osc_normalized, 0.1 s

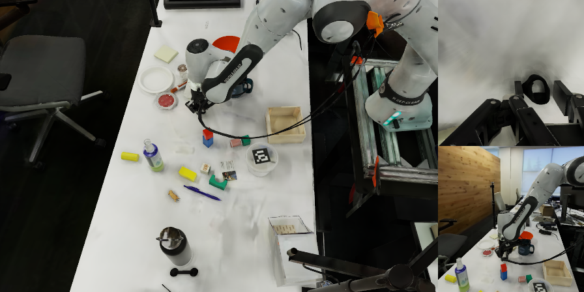R 663 -23 12, 0 0 -100, 67 74 0, 40. Camera 520 697 1056, 5 -47 -88, -99 -11 1

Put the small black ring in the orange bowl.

[0.000, 0.000, 0.000, -0.001, 0.005, -0.001, 1.00]
